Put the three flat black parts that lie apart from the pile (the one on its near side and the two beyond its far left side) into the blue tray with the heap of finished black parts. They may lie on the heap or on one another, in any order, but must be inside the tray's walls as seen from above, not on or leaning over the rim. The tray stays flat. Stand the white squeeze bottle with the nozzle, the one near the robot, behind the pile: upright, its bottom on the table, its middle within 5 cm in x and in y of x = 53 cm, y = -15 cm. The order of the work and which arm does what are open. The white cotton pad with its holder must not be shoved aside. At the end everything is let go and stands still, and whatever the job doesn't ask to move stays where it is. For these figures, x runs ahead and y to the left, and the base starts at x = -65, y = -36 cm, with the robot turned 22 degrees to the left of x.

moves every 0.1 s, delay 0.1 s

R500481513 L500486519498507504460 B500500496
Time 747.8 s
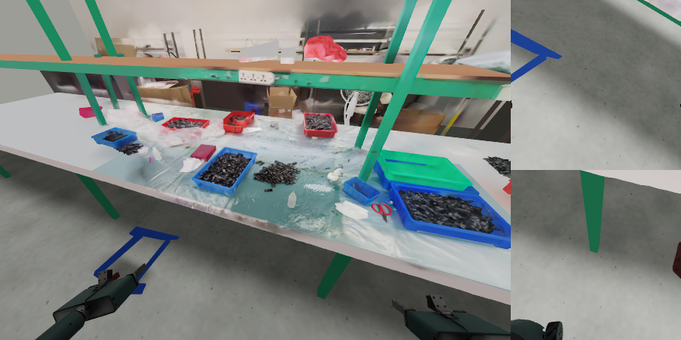C537 R604649286503577564600499496086e613625176 L395651312502554584595473515086e398631184 E500538

R498460527 L499470538496514508460
R498452533e536528606 L499462546497516508463
R498452533e535512615 L499462547497516509481
R500472520 L499477528499509506492
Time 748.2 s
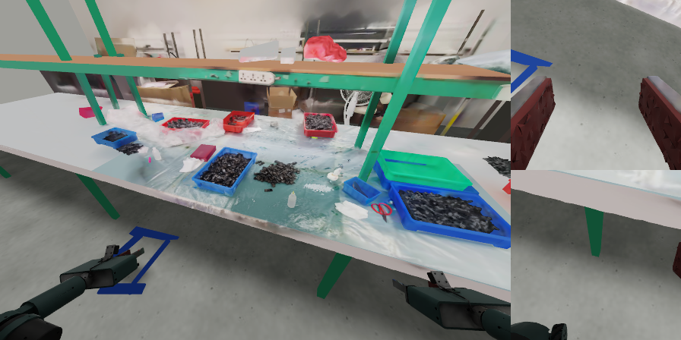C537 R604637294503578563600501495086e621634201 L396643324512560579598481500042e381638204 E500538

R498491508 L498491508
R498499501
R498499501
R498499501 L499499501
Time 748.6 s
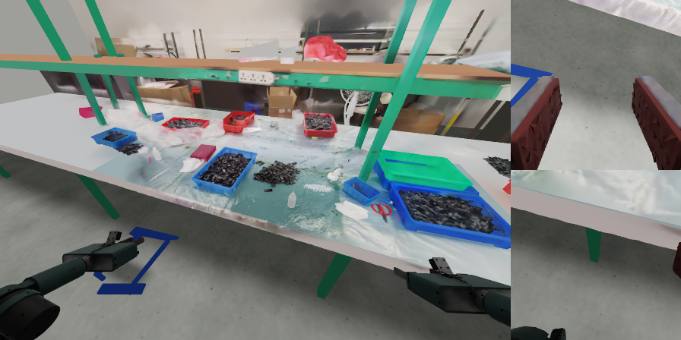C537 R605630299503577564600500495086e625635218 L396637331515561578599486492035e371638218 E500538

R498499501
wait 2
L503501502499502501500e499500505
L512505508498507503500e496500515
L524509515497514506500e493499527
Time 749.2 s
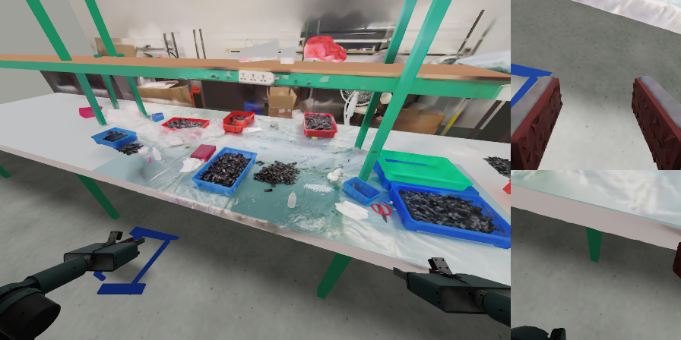C537 R604630299503577564600499496086e625635218 L397638331516562577599487490034e371638221 E500538

L533513521496520509500e489496539
L537514524495524511500e486492549
L535514524494528514500e484486557
L530513523494531517500e483479562
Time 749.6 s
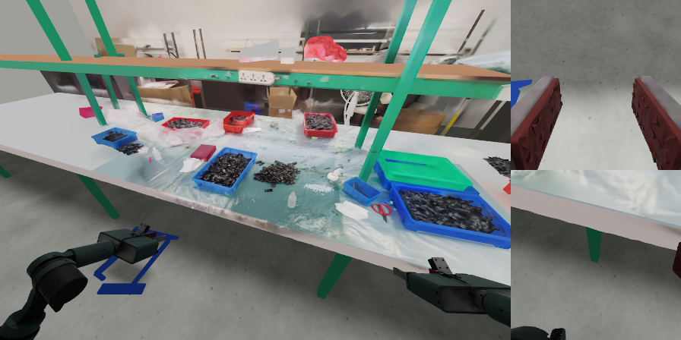C537 R604630299503577564600499496086e625635218 L411645339529571564591500458034e366635238 E500538

L521510522494531518500e482471563
L509506521493530518500e481463562
L495500519492529518500e481456559
L484493517492526518500e482451553
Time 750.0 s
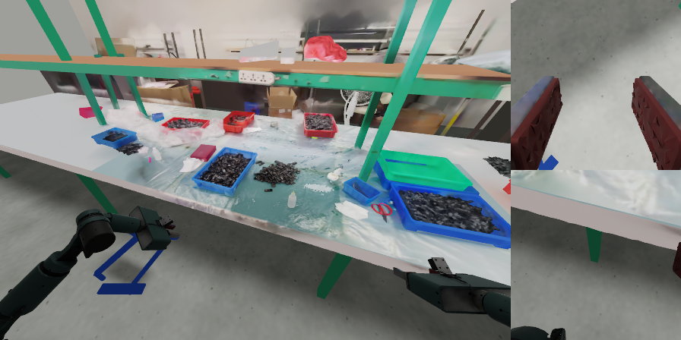C537 R604630299503577564600499496086e625635218 L419650347533585540558515420034e359622264 E500538

L475486515492522515500e483448545
L469480513492519512500e484448536
L468475510492515510500e486450529
L470473508494512507500e489454521
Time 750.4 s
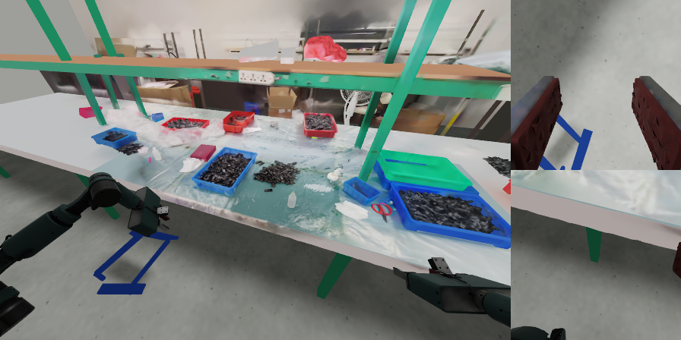C537 R604630299503577564600499496086e625635218 L407645352523596518525513404034e352601282 E500538

L474475506495509505500e490462514
L480480504496505503500e493472509
L488487502498503501500e496484504
L496495501e498494501
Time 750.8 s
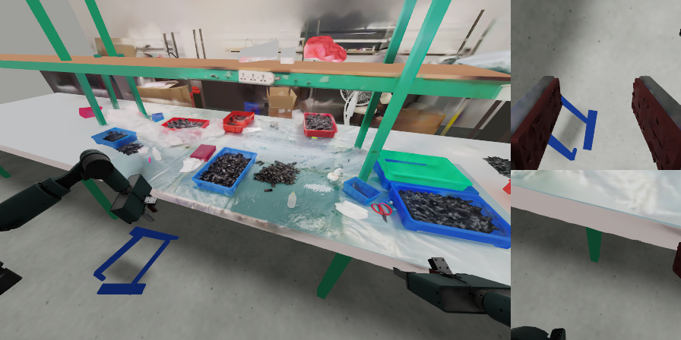C537 R604630299503577564600499496086e625635218 L398636354518598509512507401034e349587289 E500538

hold
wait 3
B505499498
B509498495
B514497493
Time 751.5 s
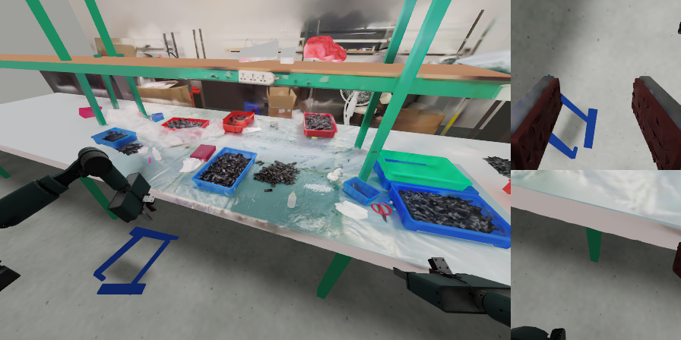C537 R604630300503577564600499496086e625635218 L397635355518598508511506401034e349585290 E500538

B517496491
B518495490
B518495490
B518495490
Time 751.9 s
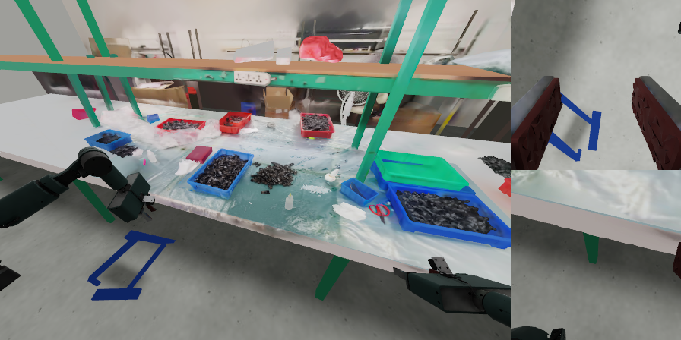C537 R607628302503577564600499496086e628633220 L399634356518598509512506401034e351584291 E500538

B518495490
B518495490
B518495490
B518495490
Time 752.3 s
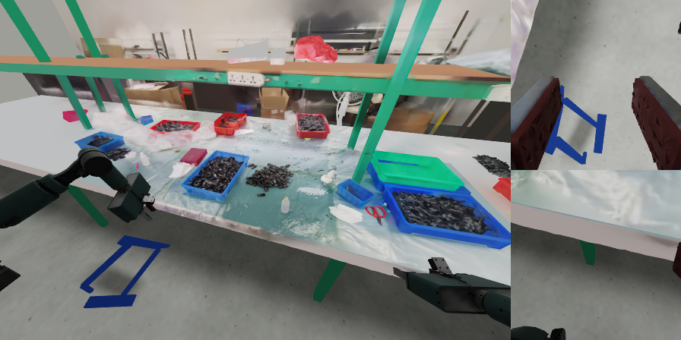C537 R608629303503577564600499496086e629634221 L401634358518598508511506401034e353584292 E500538

B518495491
B518495491
B518495490
B518495490
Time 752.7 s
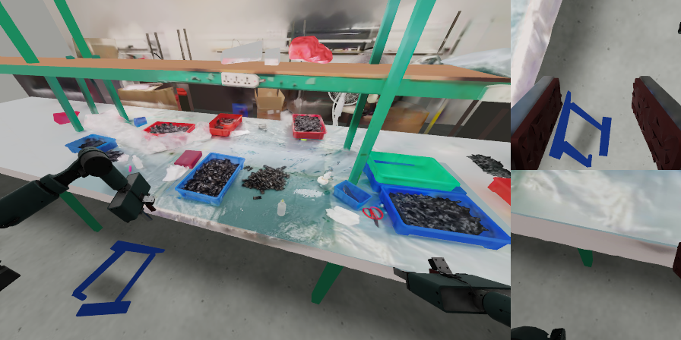C538 R604631304503577564600499496086e625636223 L396637359518598509512506401034e348587293 E500538

B518495490
B518495490
B518495490
B518495490
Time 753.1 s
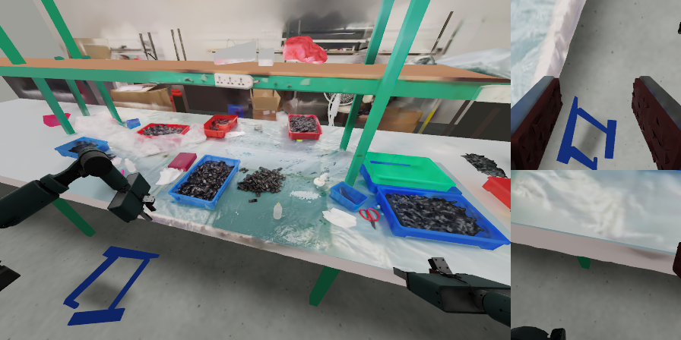C537 R609626300502577564600499497086e631631219 L401631352518598509513506401034e354581285 E500538

B518495491
B518495490
B518496490
B518496490
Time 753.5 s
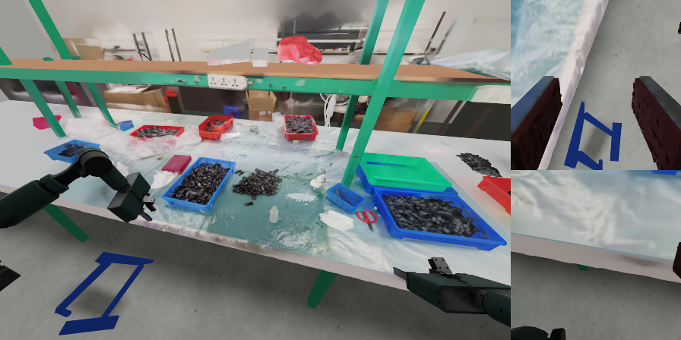C537 R607629303503577564600499497086e628634221 L399635356518598509512506401034e351584290 E500538

B518495490
B518495491
B518495490
B518495490
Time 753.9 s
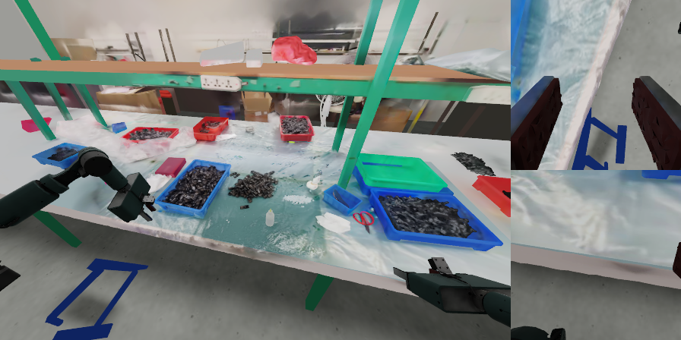C537 R606630303504577564600499495086e626635221 L399635359518598508511506401034e350585294 E500538

B518495490
B518495490
B518495490
B518495490
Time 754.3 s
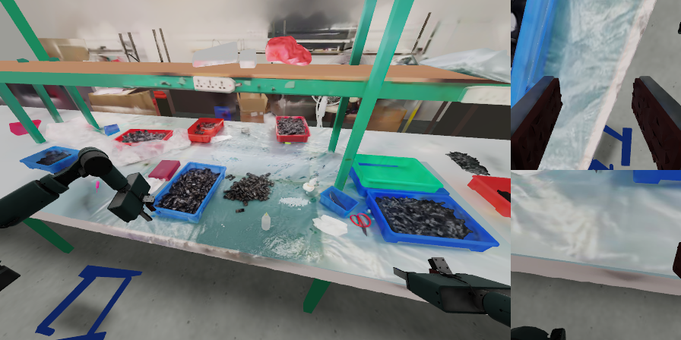C537 R612629304502577564600499498086e635634223 L404635355518598509514506401034e357584288 E500538

B518496490
B519496491
B519496490
B519495491
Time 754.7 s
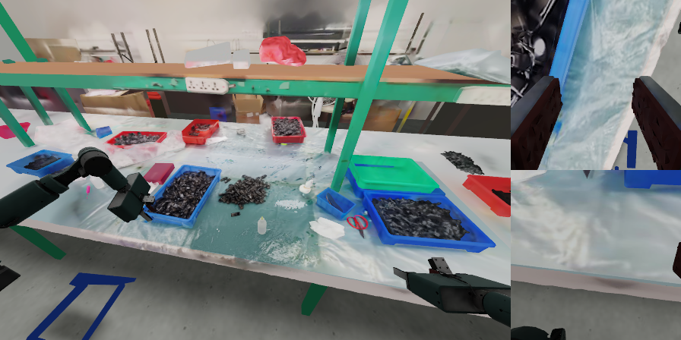C537 R608626301502577564600499497086e630631220 L400631353518598509513506401034e353581287 E500538

B518495490
B518495490
B518495490
B518495490
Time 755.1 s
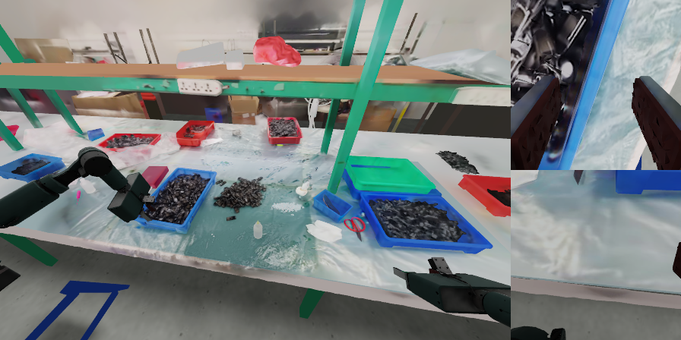C537 R607631303503577564600499496086e628637221 L399637357518598509512506401034e352587292 E500538

B518495490
B518495490
B518495490
B518495490
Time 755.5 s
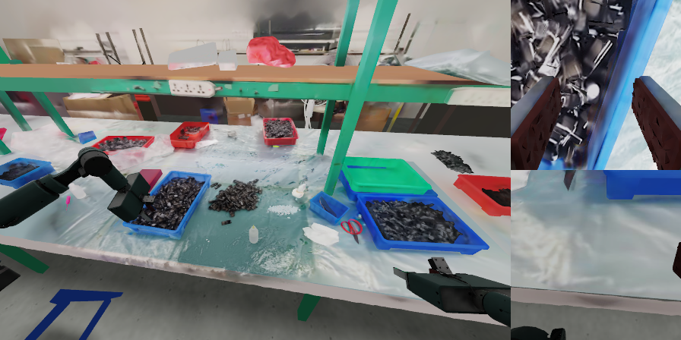C538 R607628298503577564600499496086e628633216 L399634352518598509512506401034e352584286 E500538

B518496491
B518496490
B518496490
B518495490
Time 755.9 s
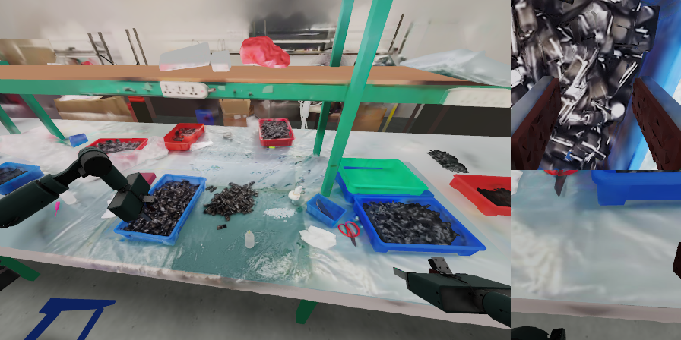C537 R609630304502577564600499497086e631635222 L401635356518598509513506401034e354585289 E500538

B518495490
B518495490
B518495490
B518495491
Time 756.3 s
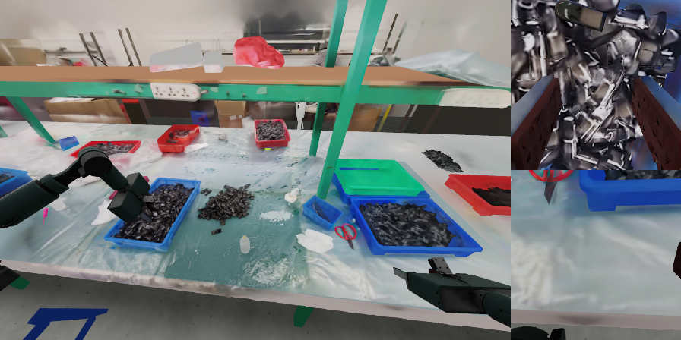C537 R607629305503577564600499497086e629634223 L399635358518598509513506401034e352585291 E500538

B519495491
B519495490
B519496490
B518496490
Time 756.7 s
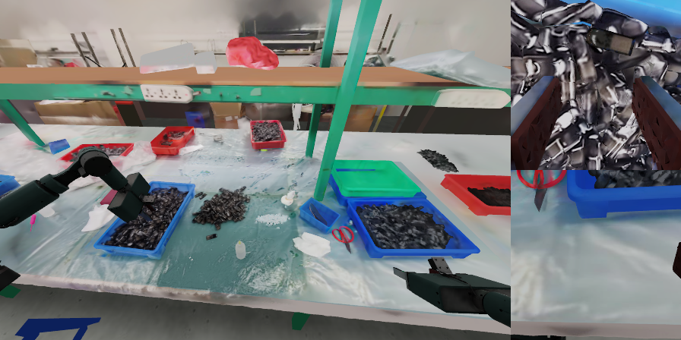C537 R608629303503577564600499497086e629634222 L400635357518598509512506401034e352585291 E500538

B518496490
B518495491
B518495491
B518495490
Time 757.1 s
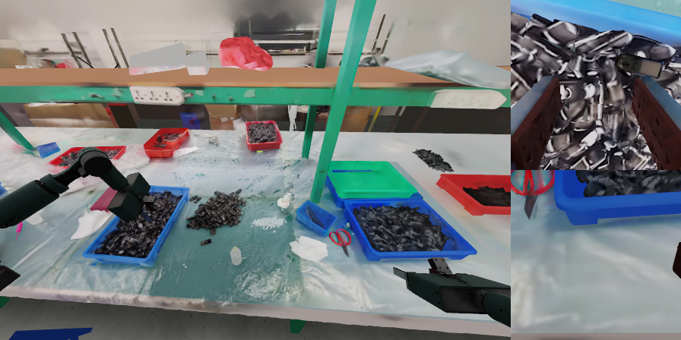C537 R606629305503577564600499496086e627634223 L398635359518598509512506401034e351585293 E500538

B518495490
B518495490
B518496490
B518496490
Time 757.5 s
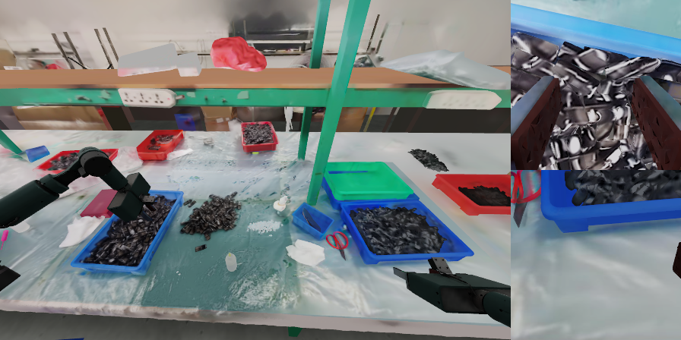C537 R605629304503577564600499496086e627634222 L398634357518598509512506401034e350584292 E500538

B518496490
B519495491
B519495491
B519495490
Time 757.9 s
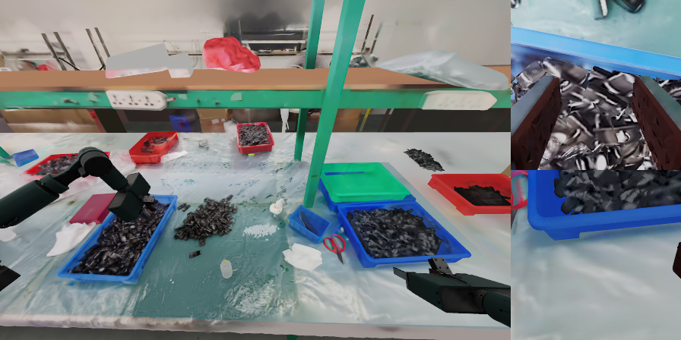C537 R607629303503577564600499496086e628635222 L399635357518598509512506401034e351585291 E500538

B518495490
B518495490
B518496490
B518496490
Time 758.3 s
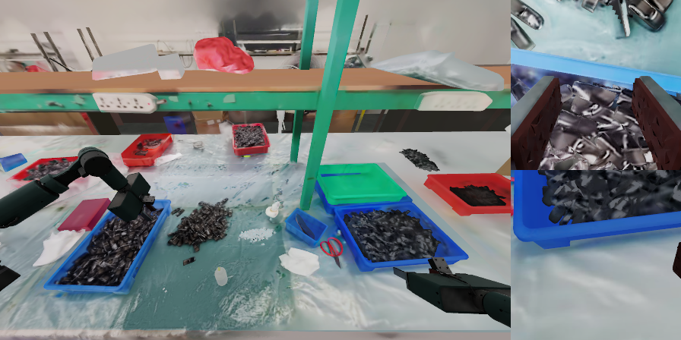C538 R606631304502577564600499497086e628637223 L398637357518598509513506401034e351587291 E500538

B518496490
B518495490
B518495490
B518495491
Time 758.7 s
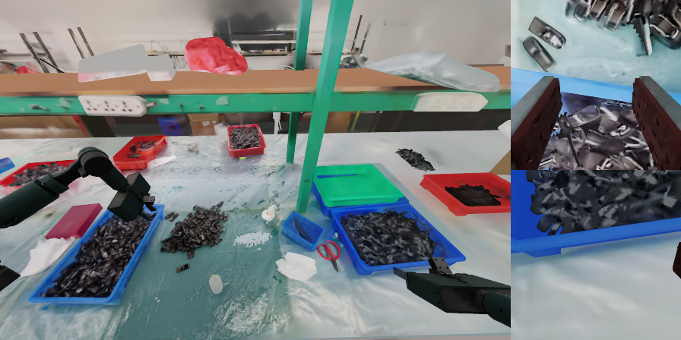C537 R609633302503577564600499496086e630638220 L401638356518598509512506401034e353588290 E500538

B519495491
B519496490
B519496490
B518496490
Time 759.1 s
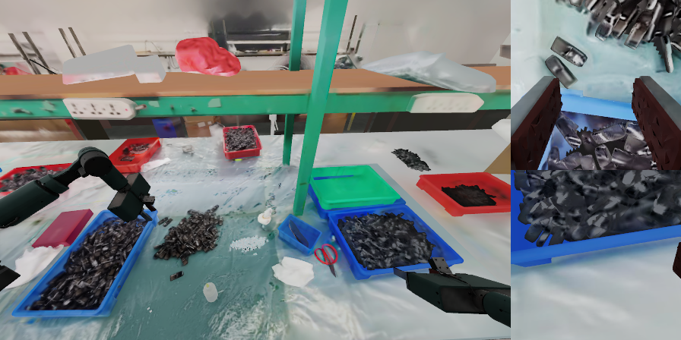C538 R605633300502577564600499497086e627638218 L397639351518598509513506401034e350588285 E500538

B518495490
B513496493
B509498496
hold
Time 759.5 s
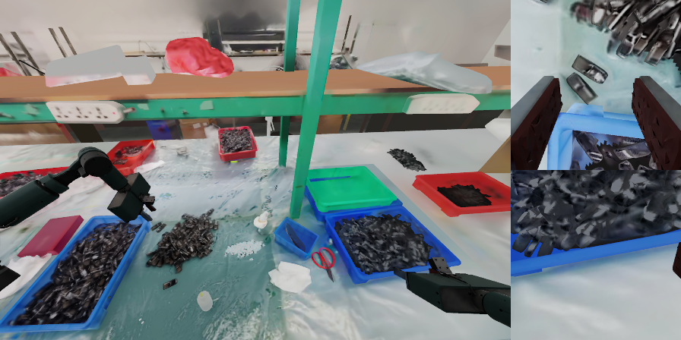C536 R605629303503577564600499495086e626635221 L398635359518598508511506401034e350585293 E500538

hold
hold
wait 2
L499501501501501501500e501502500
L499503505502505502500e506507502
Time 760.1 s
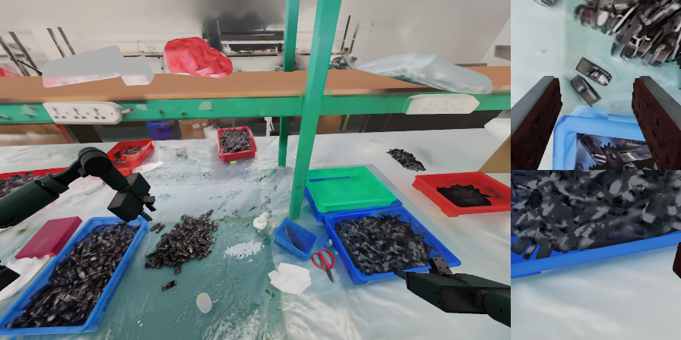C536 R605629303503577564600499495086e626635221 L398635359518598508511506401034e350585293 E500538

L498506509502509504500e514514505
L497509511503513506500e521519507
L497512511502515507500e526523507
L498515508500516507500e530525506
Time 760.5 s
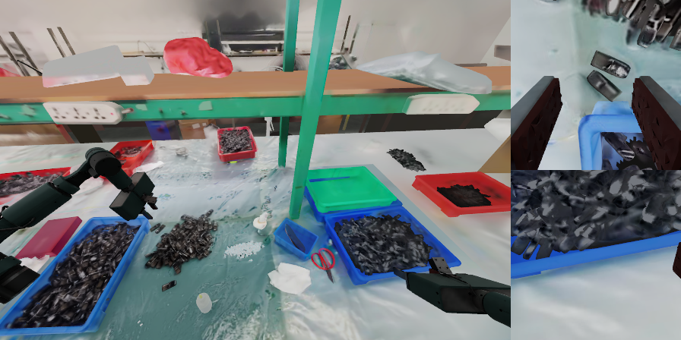C536 R605629303503577564600499495086e626635221 L396638363512599510494511401034e357591295 E500538

L499517503499516506500e532525504
L499519498497515506500e532524502
L500520494495514506500e531521501
L501518492495512504500e527517500
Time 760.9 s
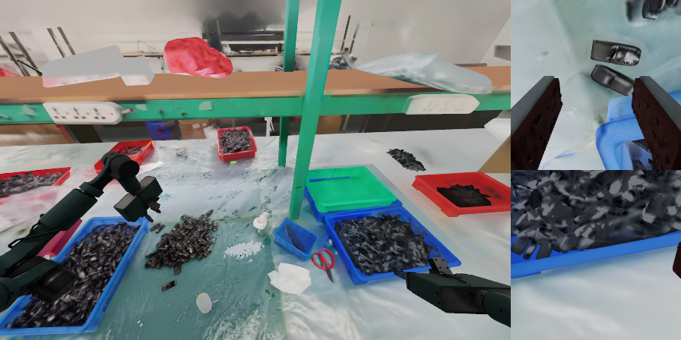C536 R605629303503577564600499495086e626635221 L395644364505600506471508404034e368600297 E500538

L502514492496509502500e520514499
L501509494497505501500e512508499
L500503497e505503499
hold
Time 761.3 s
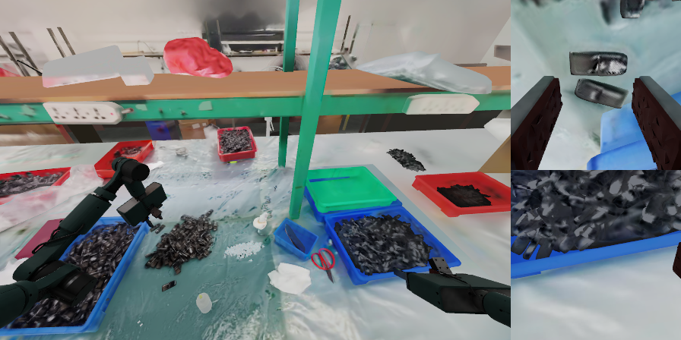C536 R605629303503577564600499495086e626635221 L395650361501600500458500409034e377606296 E500538

hold
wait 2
L500502501e505503499
L501506504502500500500e517510498
L502511504e528515496
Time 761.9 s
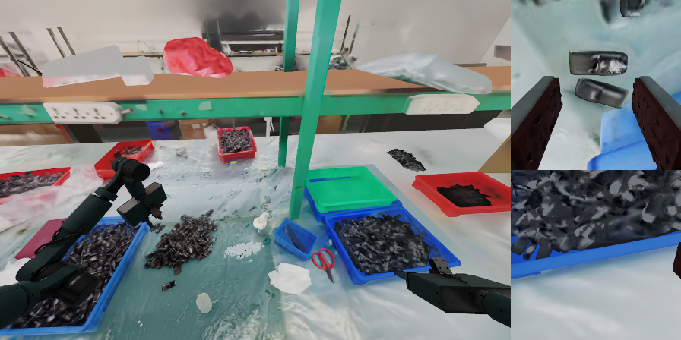C536 R605629303503577564600499495086e626635221 L395651362501600501458501409034e380607296 E500538

L503516499e534516495
L503517494499500500500e533514494
L502513493498499500500e523509496
L502506497e509503499
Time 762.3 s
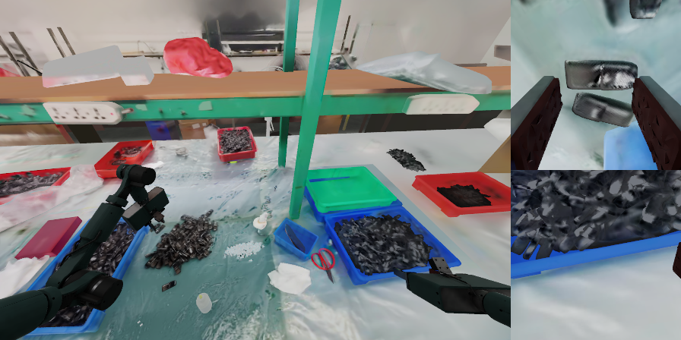C536 R605629303503577564600499495086e626635221 L396656361501600501457502410034e391613293 E500538

hold
hold
hold
hold
L500501500500500500525
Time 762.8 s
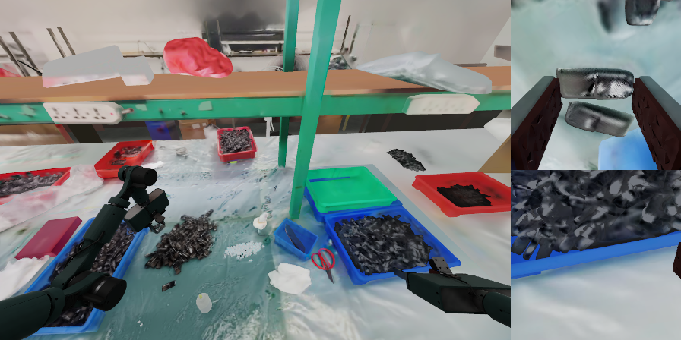C536 R605629303503577564600499495086e626635221 L396657360501600500458500409034e394613293 E500538

L500503500500500500525
L500503500500500500511
L500503500
L500504500
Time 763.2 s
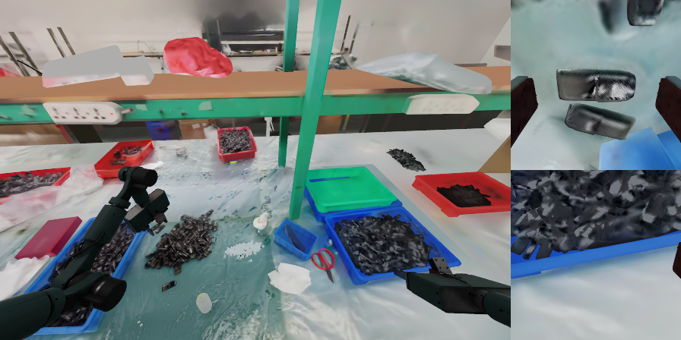C536 R605629303503577564600499495086e626635221 L396658360501600500458500409059e394614293 E500538

L500504500
L500504500
L500504500
L500504500
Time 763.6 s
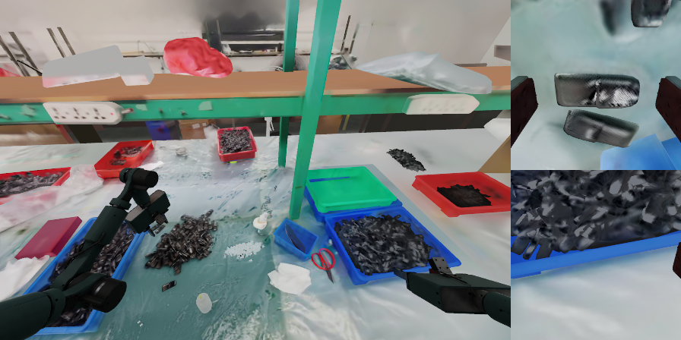C536 R605629303503577564600499495086e626635221 L396660360501600500459500409059e394614292 E500538

L500504500
L500504500
L500503499
L500503500
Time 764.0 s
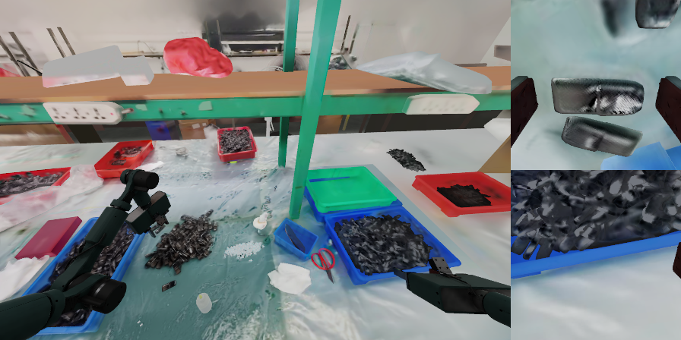C536 R605629303503577564600499495086e626635221 L396661360501600500459500409059e394615292 E500538

L500504500
L500500500
L500500500
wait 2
L500500500
L500499500
L500500500500500500474
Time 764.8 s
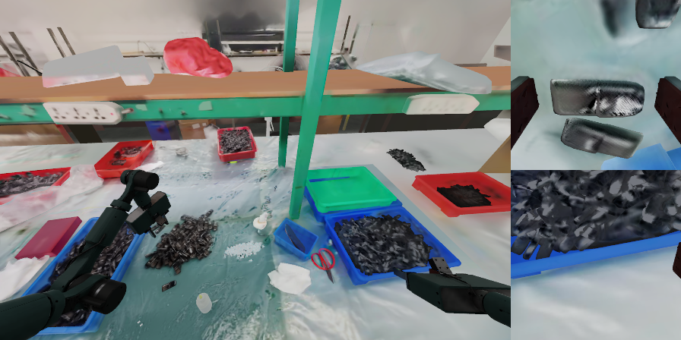C536 R605629303503577564600499495086e626635221 L396661360501600500458500409058e394615292 E500538

L500500500500500500474
L500500500500500500488
L500501500500500500495
L500501500500500500495
